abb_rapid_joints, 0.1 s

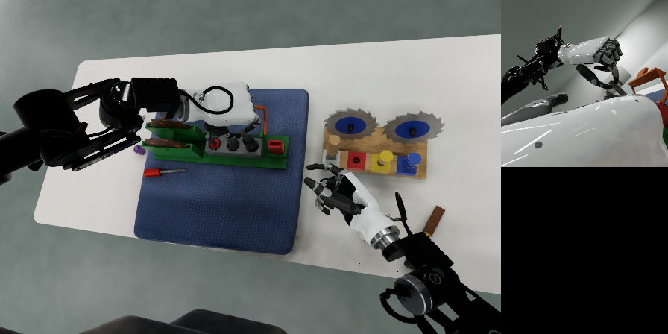R joints 9 -43 38 105 -12 -4 6, 353 -115 200, 41 83 38, 72 -4 -69, 39, tips -36 117 223, -30 171 204, -40 120 159, -60 125 150, -80 130 142. L joints -92 21 15 -72 94 -14 -18, 433 27 180, -24 -16 -96, 51 -86 1, 11, tips 36 130 220, 33 159 207, 41 123 159, 61 128 151, 82 135 145. Camera 228 -136 745, 22 23 -95, 14 -97 -20
T_ROB_R: MoveAbsJ [9.1,-42.7,37.8,105.2,-11.7,-4.2,5.5], vmax, fine, tool0;
T_ROB_R: g_MoveTo 39.1;
T_ROB_R: Set_thumb [-36.3,116.9,222.7];
T_ROB_R: Set_index [-29.5,171.0,204.4];
T_ROB_R: Set_middle [-39.5,119.9,158.6];
T_ROB_R: Set_ring [-60.1,124.9,150.0];
T_ROB_R: Set_little [-80.2,129.9,142.0];
T_ROB_L: MoveAbsJ [-92.0,20.7,14.7,-71.7,93.9,-13.8,-17.8], vmax, fine, tool0;
T_ROB_L: g_MoveTo 10.7;
T_ROB_L: Set_thumb [36.3,130.4,220.3];
T_ROB_L: Set_index [32.7,159.0,206.7];
T_ROB_L: Set_middle [41.0,122.8,159.3];
T_ROB_L: Set_ring [61.4,127.9,151.2];
T_ROB_L: Set_little [81.8,134.7,144.8];

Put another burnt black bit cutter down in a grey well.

T_ROB_R: g_MoveTo 45.5;
T_ROB_R: Set_thumb [-36.3,117.7,222.4];
T_ROB_L: MoveAbsJ [-91.3,20.0,13.3,-71.8,96.3,-15.0,-16.9], vmax, fine, tool0;
T_ROB_L: g_MoveTo 0.0;
